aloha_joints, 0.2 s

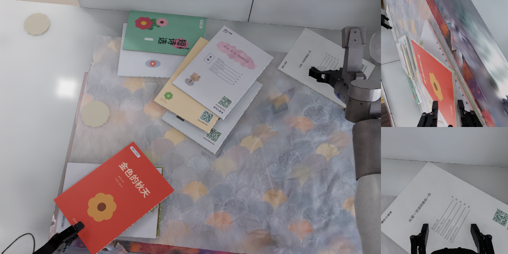R joints 47 22 -28 -46 30 43 3, 696 -302 22, 67 5 -74, 8 -100 0, 70. L joints -2 104 86 -122 41 14 43, 208 287 48, 67 -53 -52, -37 37 -85, 33. Camera 163 19 962, 33 3 -94, 10 -99 0
[-0.035, 1.816, 1.496, -2.122, 0.713, 0.240, 0.746, 0.47, 0.827, 0.377, -0.496, -0.796, 0.517, 0.747, 0.046, 0.99]

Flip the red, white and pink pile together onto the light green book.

[-0.016, 1.839, 1.529, -2.094, 0.717, 0.233, 0.808, 0.47, 0.825, 0.375, -0.504, -0.782, 0.512, 0.733, 0.052, 1.00]
